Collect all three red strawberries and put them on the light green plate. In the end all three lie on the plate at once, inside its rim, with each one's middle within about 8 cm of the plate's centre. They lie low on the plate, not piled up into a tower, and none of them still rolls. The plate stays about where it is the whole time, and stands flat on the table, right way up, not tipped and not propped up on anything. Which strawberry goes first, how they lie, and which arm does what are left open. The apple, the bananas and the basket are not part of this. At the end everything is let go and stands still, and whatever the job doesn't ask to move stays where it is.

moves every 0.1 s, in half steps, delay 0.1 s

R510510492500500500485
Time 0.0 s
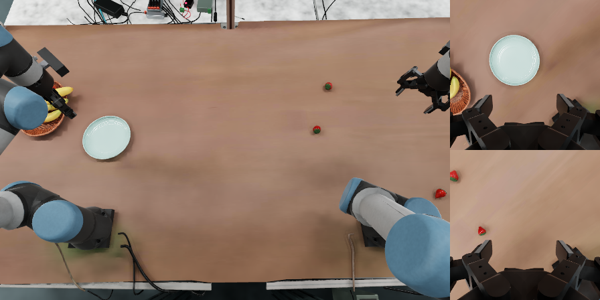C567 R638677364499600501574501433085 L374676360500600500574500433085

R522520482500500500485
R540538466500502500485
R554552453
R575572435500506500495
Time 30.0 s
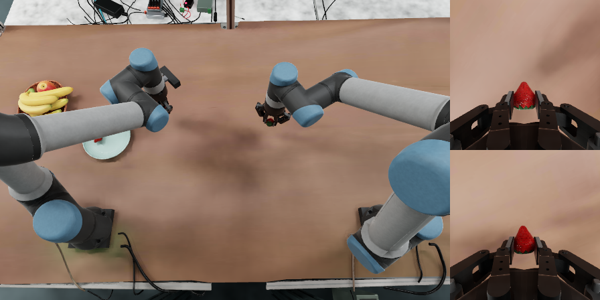C567 R536733377500600500592500462026 L431734392500600500566500425028

R274510484500514500490 L267498446
R276514484498514498490 L269500446
R284526484498514498490 L277508448
R292536486498514498490 L285518450
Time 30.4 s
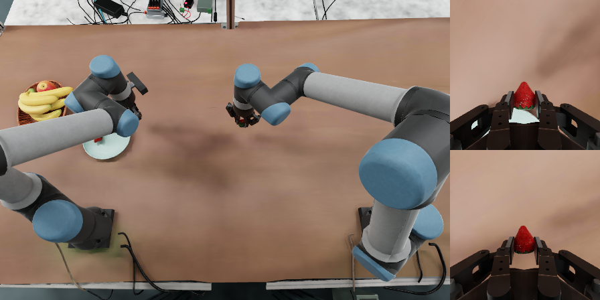C567 R509733376499600500590501456026 L402734385500600500566500425028

R320554486498510498490 L310538456
R344570488500508498490 L336554460
R390584489 L380568471
R426590491 L418576481
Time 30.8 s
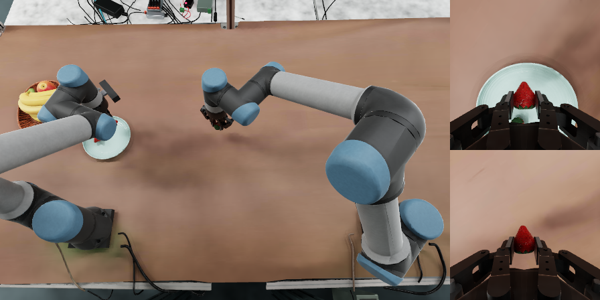C567 R486738375500600500588500452026 L379738380500600500566500425028

R458582494 L452570490
R478570496 L476558494
R490552496 L488542498
R496538496 L496528500
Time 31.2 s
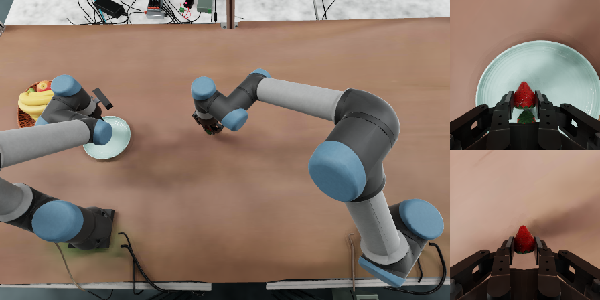C567 R480747374500600500587500451026 L371747378500600500566500425028

R498526496498500500520 L498516500500500500518
R500520496498500500520 L500508500500500500518
R500516496498500500520 L500504500500500500518
R502514496498500498520 L500500502500500500518
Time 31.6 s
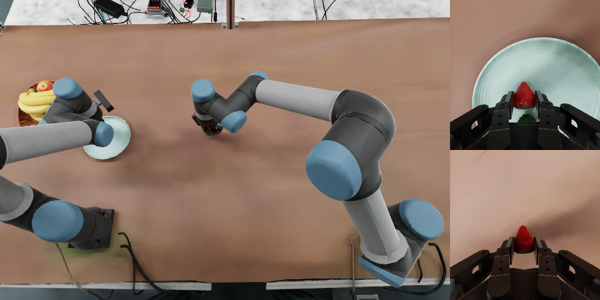C567 R479749375499600500587501451028 L371749378500600500566500425031

R502514496498500498517 L500500502500500500513
R502510498
R502506498
hold
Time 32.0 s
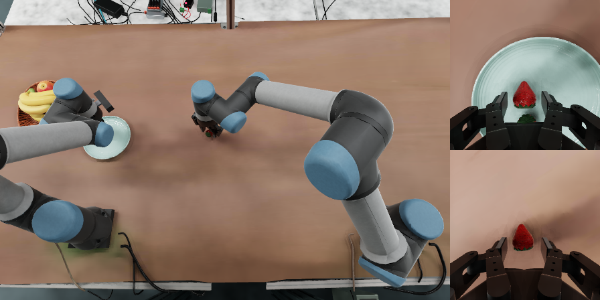C567 R479751374500600500587500451046 L371750378500600500566500425046

hold
hold
R498496500
R498496500
R498496502
R498496502
R498496502
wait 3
R500482498 L502482500
R500468498 L502464500
R504440498500500500539 L520440500500500500524
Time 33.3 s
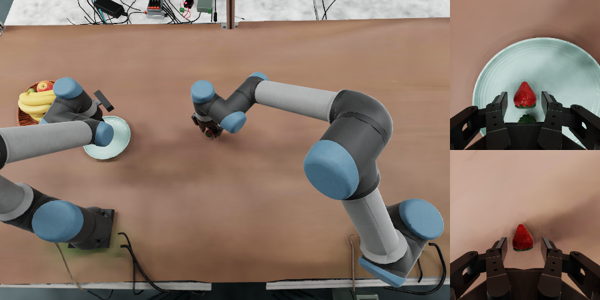C567 R479750374500600499587499451046 L371749378500600500566500425046

R506416498500500500539 L536420500500500500524
R528394498500500500539 L580418499500496500524
R548376496500500500539 L616422499500492500524
R592376495500500500528 L662438498500488500511
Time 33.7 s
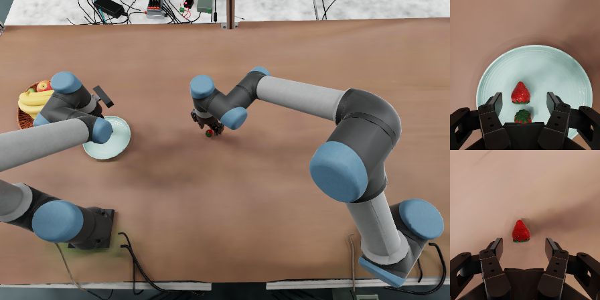C567 R480742374501600499587499451065 L375741378500600499567500425065

R628380493500500500512 L694452496502484500500
R662402490 L718468494502480500500
R686420488 L732480492502478498500
R700440486 L740488492500478498500
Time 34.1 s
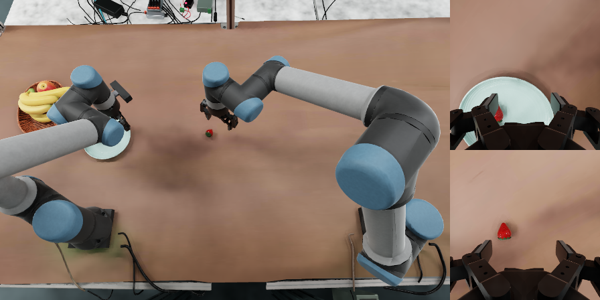C567 R493727373500600499587499451085 L396735378500600500571500430070

R708454484 L742494490500476500500
R712462484 L744498491500476500500
R714468484 L744500491500476500500
R714470484 L744502491500476500500
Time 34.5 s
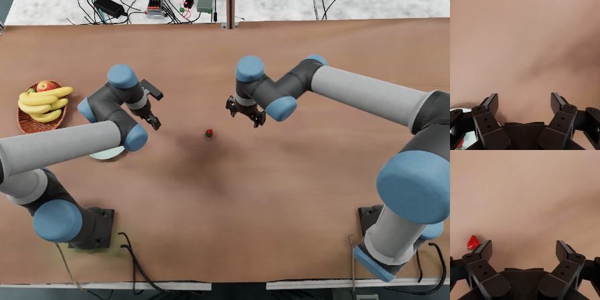C567 R517721372500600499587499451085 L425734377500600500578500437070

R714472484 L744504491500478500500
R704476484 L732508490500478500500
R692478484 L720514490500480500500
R670480486 L692522490500482500500
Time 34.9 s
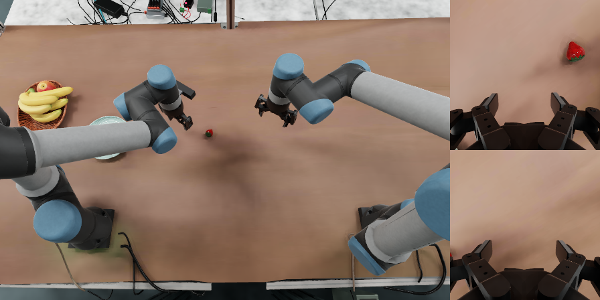C567 R543717370500600499587499451085 L454734377500600500583500445070

R652482486 L668530492500486500500
R624486487 L624542493500490500500
R602490489 L588552495500494500500
R572494491 L554546497
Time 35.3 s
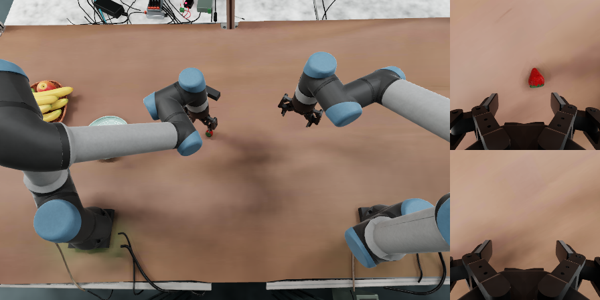C567 R561714369500600500587500451085 L474737376500600500587500450070

R550498493 L530538496
R530500494 L516524498
R518502496 L508514498
R512502496 L506508498
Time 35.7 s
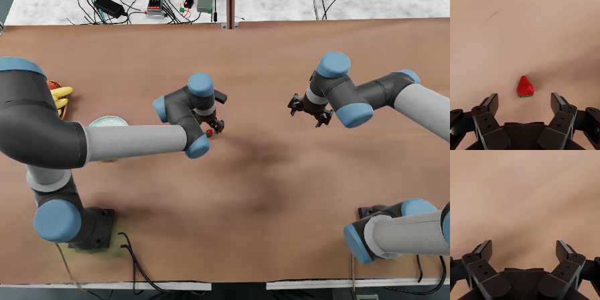C567 R568713369500600500587500451085 L479742376500600500587500451070

R508502496 L504504498
R506504496 L504502498
R504504496
R502502498
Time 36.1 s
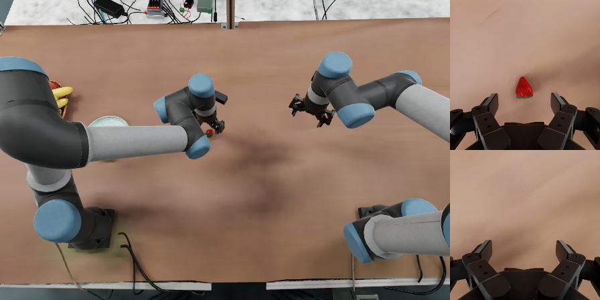C567 R569713368500600499587500451085 L479743376500600500587500451070

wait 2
L500518500
L498536500
L496550500
L494558498
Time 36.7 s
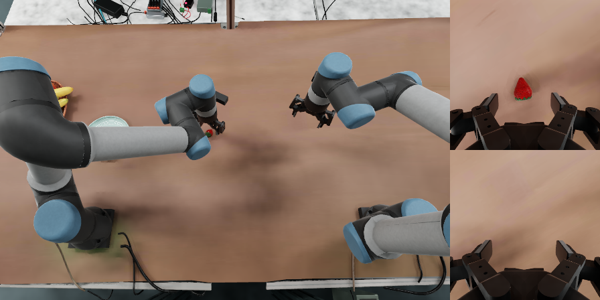C567 R569714368500600499587499451085 L480744376500600500587500451070

L494550498500500500490
L494540498500500500490
L494526498500500500480
L494516498500500500480
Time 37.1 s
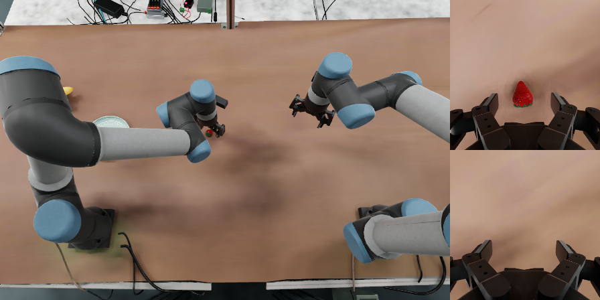C567 R569714368500600499587499451085 L479750376501600500587500451066

L494510498500500502479
L494506498500500502480
L496502498498500502460
L496500498498500502460
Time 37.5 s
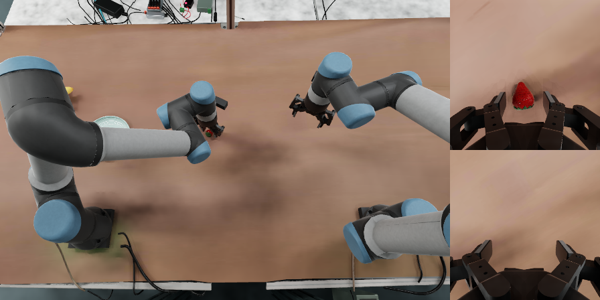C567 R569714368500600499587499451085 L479752376500600500587500451046

L496500498498500500460
L498500500500500500460
L498498500500500500472
L498500502500500500473
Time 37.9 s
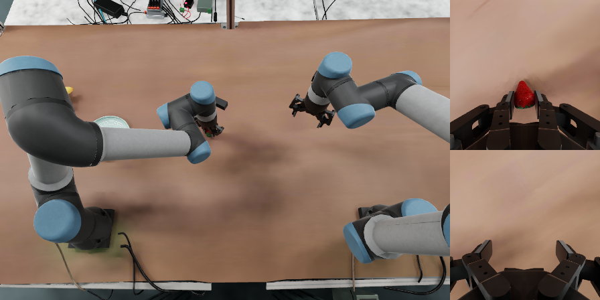C567 R569713368500600499587499451085 L479752375500600500587500451027

L498498502500500500473
L500482500500500500473
L502464500
L490436498
L478412498
L438404493500486498490
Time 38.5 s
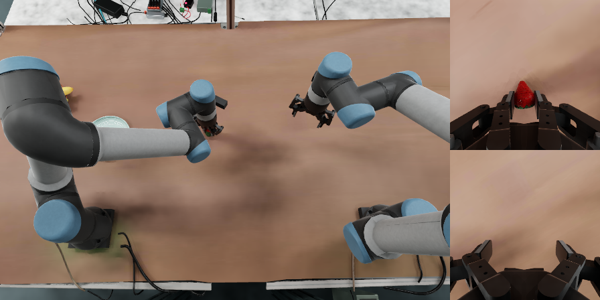C567 R569714368500600499587499451085 L478749375499600500587500451027

L402402491500476498490
L352418486500458498490
L316436480500444500490
L288458478500436500490
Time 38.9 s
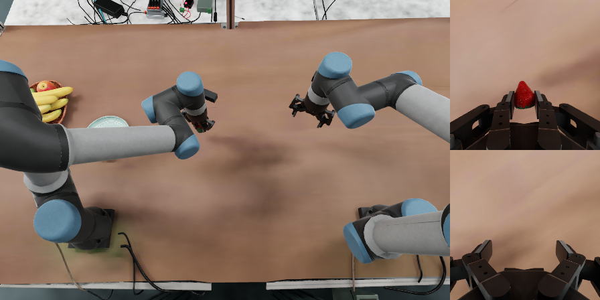C567 R569714368500600499587499451085 L468738374500600500591500459027

L274474474500430500490
L264486472500428500490
L262492472500426500490
L260494472502424500490
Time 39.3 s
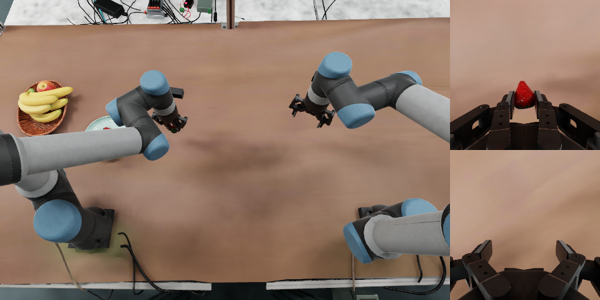C567 R569714368500600499587499451085 L442734371500600500599500486027

L260496472502424500490
L260500472502424500490
L260502472502424498490
L268512472500428498490
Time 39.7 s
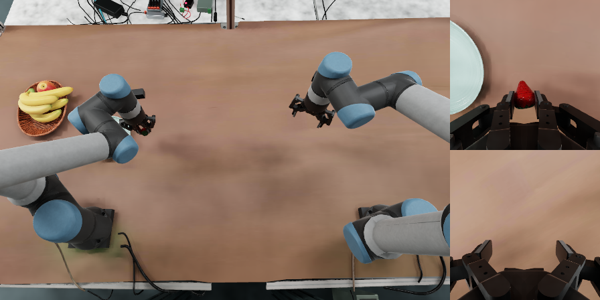C567 R569714368500600499587499451085 L413734368499600500598501518027

L276522472500432498490
L306540474500448498490
L332556476500462500490
L378570481500476500490
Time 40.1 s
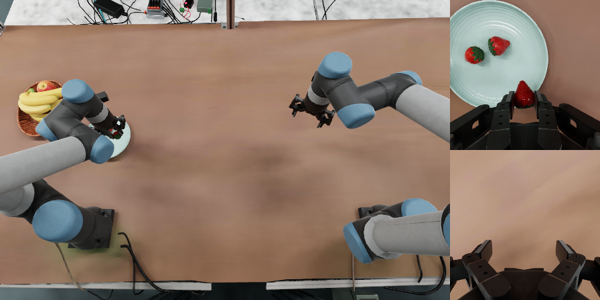C567 R569714368500600499587499451085 L386736365500600500590500544026

L416580487500486500490
L450572491500492500490
L472560496
L484542496
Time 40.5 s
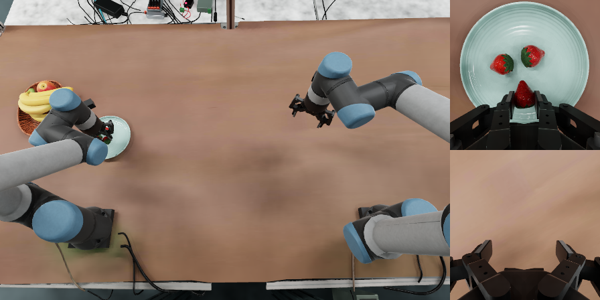C567 R569714368500600499587499451085 L374745364500600500586500551026

L492528498
L496516498502500500520
L498510500502500500520
L498504500502500500520
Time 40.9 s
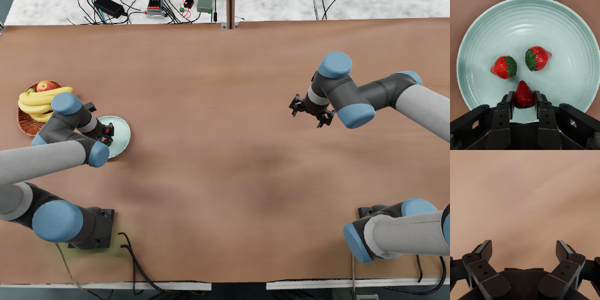C567 R569714368500600499587499451085 L373749363500600500586500551026

L498502500500500500520
L498500500500500500514
hold
hold
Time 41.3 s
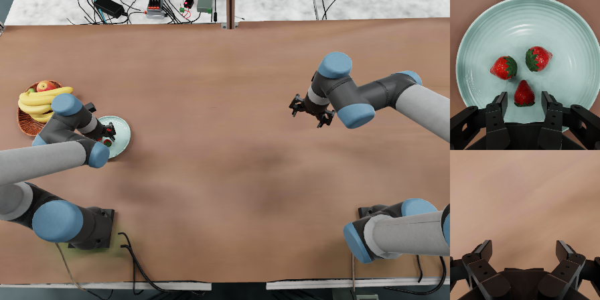C567 R569714368500600499587499451085 L373750363500600500586500551046

hold
L500484500
L502470500
L502444500500500500539
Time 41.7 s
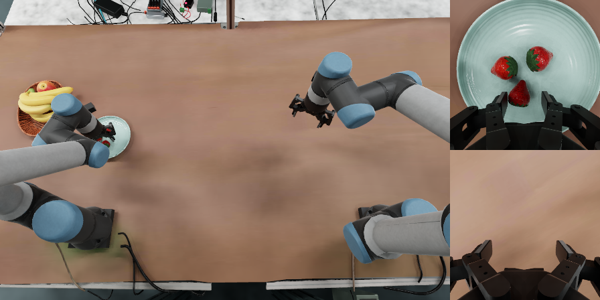C567 R569714368500600499587499451085 L373749363500600500586500551046

L504420500502500500539
L506394492502500500539
L508372484502500500539
L512362468502500500525
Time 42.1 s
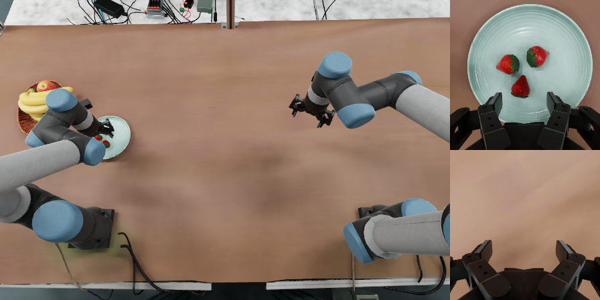C567 R569714368500600499587499451085 L373741363500600500586500551067

L516356452500500500511
L521370442
L523386434
L523410436
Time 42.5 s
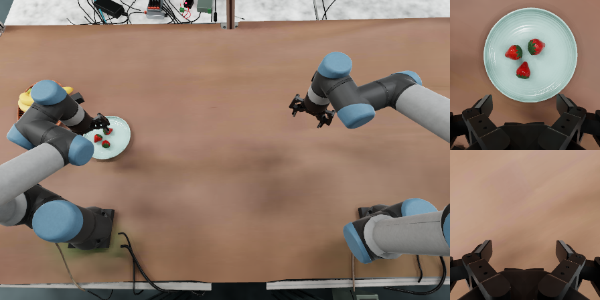C567 R569714368500600499587499451085 L375725358499600500586501551085

L521428442
L516450458
L512466470
L508480484
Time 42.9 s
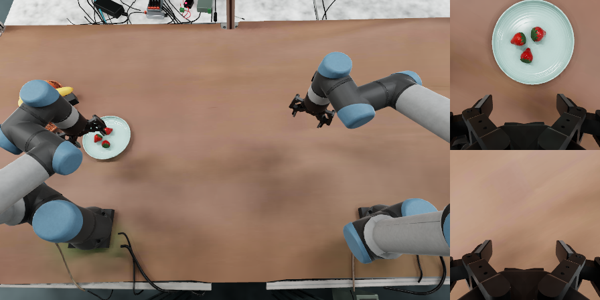C567 R569714368500600499587499451085 L377716351499600500586501551085

L506488492
L504492496
L504494500
L502494500
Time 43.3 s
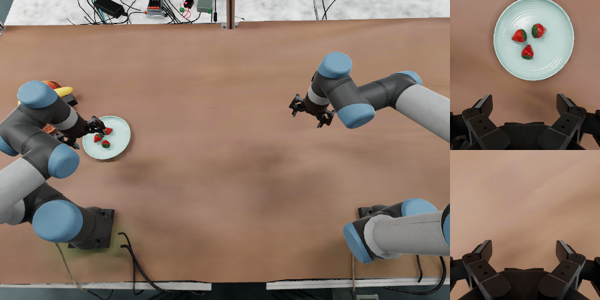C567 R569714368500600499587499451085 L377714349499600500586501551085

L502496500
hold
hold
hold
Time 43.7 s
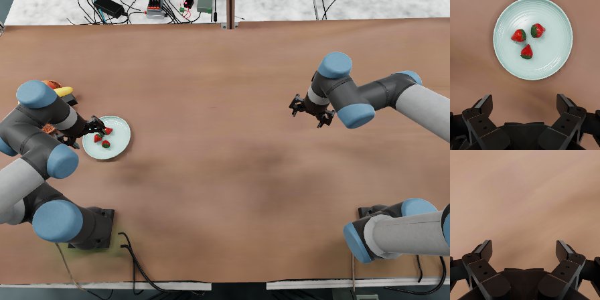C567 R569714368500600499587499451085 L378714349500600500586500551085

hold
hold
hold
hold
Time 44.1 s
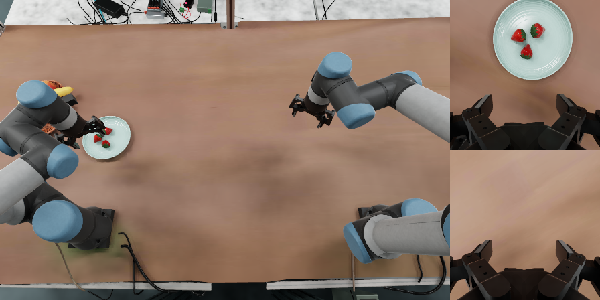C567 R569714368500600499587499451085 L378714349500600500586500551085

hold
hold
hold
hold
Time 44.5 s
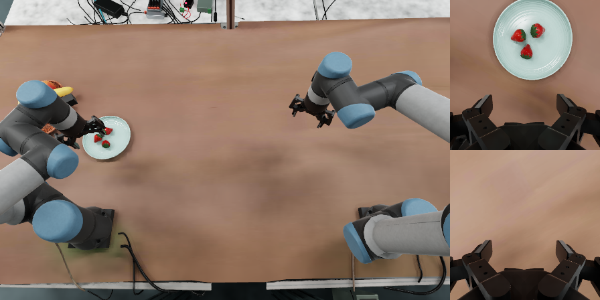C567 R569714368500600499587499451085 L378714349500600500586500551085

hold
hold
hold
hold
